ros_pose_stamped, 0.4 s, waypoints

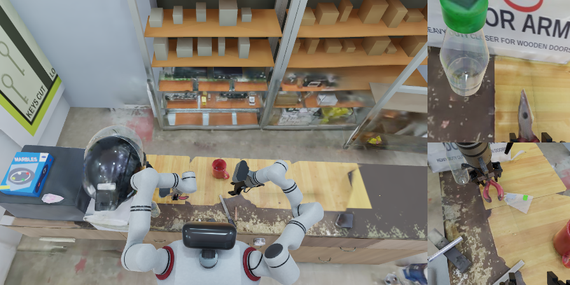R 359 -102 199, 13 49 -86, 97 -26 0, 44. L 374 201 72, 19 33 -92, 98 -2 19, 35. Camera -138 -9 1342, 55 0 -83, 2 -100 1
right_pose: {position: {x: 0.3590, y: -0.1023, z: 0.1987}, orientation: {x: -0.767, y: -0.587, z: -0.207, w: 0.158}}
right_gripper: {position: 0.0442}
left_pose: {position: {x: 0.3738, y: 0.2010, z: 0.0724}, orientation: {x: -0.688, y: -0.700, z: -0.187, w: 0.051}}
left_gripper: {position: 0.0354}

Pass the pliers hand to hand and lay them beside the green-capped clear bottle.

right_pose: {position: {x: 0.3589, y: -0.1023, z: 0.1987}, orientation: {x: -0.767, y: -0.586, z: -0.207, w: 0.158}}
right_gripper: {position: 0.0455}
left_pose: {position: {x: 0.3734, y: 0.2432, z: 0.0766}, orientation: {x: -0.822, y: -0.511, z: -0.222, w: 0.119}}
left_gripper: {position: 0.0000}
